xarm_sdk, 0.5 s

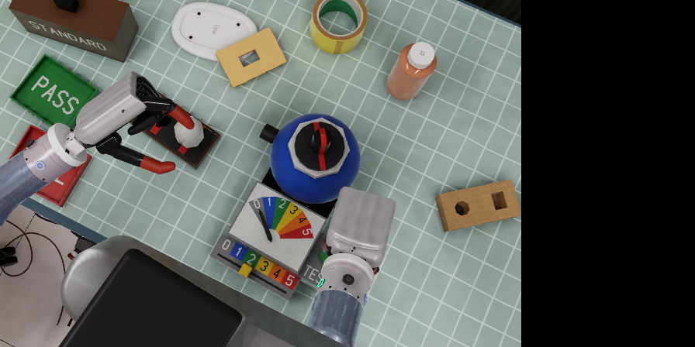R 391 -70 198, -6 32 -95, 99 11 -2, 23, tips -12 73 144, -28 111 142, -27 76 81, -46 83 80, -63 89 75. L 374 165 312, -2 -100 -5, 82 -4 57, 53, tips 14 56 146, 28 126 143, 26 80 79, 43 81 74, 61 89 69. Camera 230 -36 1109, 19 10 -98, 47 -88 0
right.set_servo_cartesian([391.4, -70.1, 197.7, -178.6, -18.8, 96.0])
right.set_gripper_position(188)
right.move_thumb(-12.4, 73.3, 144.1)
right.move_index(-28.0, 110.6, 141.7)
right.move_middle(-27.3, 76.4, 81.3)
right.move_ring(-45.9, 82.6, 79.6)
right.move_little(-63.5, 88.9, 74.8)
left.set_servo_cartesian([374.1, 165.3, 311.6, 94.9, 55.4, 2.8])
left.set_gripper_position(449)
left.move_thumb(13.7, 56.5, 145.6)
left.move_index(28.2, 125.6, 143.4)
left.move_middle(26.0, 79.6, 79.0)
left.move_ring(43.2, 81.5, 74.2)
left.move_little(61.1, 89.0, 69.1)

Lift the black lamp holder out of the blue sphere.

right.set_servo_cartesian([444.0, -30.2, 269.7, -179.0, -9.5, 88.8])
right.set_gripper_position(436)
right.move_thumb(-13.2, 62.7, 147.7)
right.move_index(-28.3, 120.3, 145.3)
left.set_servo_cartesian([374.1, 165.5, 311.7, 94.8, 55.5, 2.8])
left.set_gripper_position(491)
left.move_thumb(13.7, 57.2, 145.5)
left.move_index(28.2, 125.0, 143.3)
